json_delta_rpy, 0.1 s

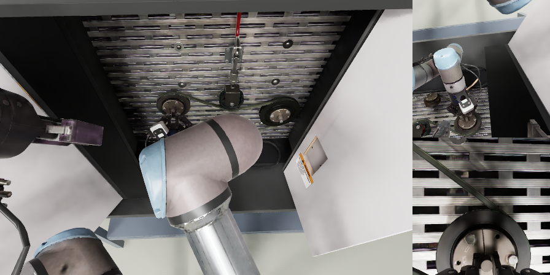R 602 204 324, 98 18 0, -18 98 1, 15. L 260 279 643, 48 0 -88, 2 100 1, 88. Camera 66 45 939, 57 4 -82, 6 -100 0

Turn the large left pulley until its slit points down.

{"right": {"grip": 0.03}}
